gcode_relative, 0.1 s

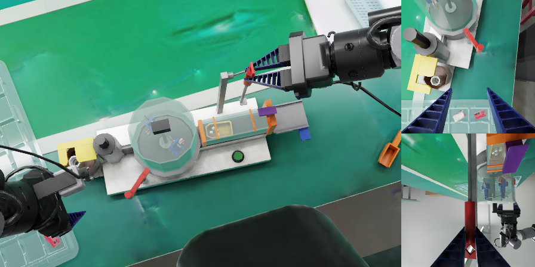R 414 -159 243, 24 86 -46, -96 27 0, 16. L 299 226 156, 7 -46 -88, -99 -14 0, 59. Camera 138 21 1119, 22 -7 -97, -29 -96 0

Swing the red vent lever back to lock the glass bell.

T1 G91 G1 X1.1 Y6.8 Z-2.6 A0.0 B0.0 C0.0 S0.0
T2 G91 G1 X0.0 Y0.0 Z0.0 A0.0 B0.0 C0.0 S60.2
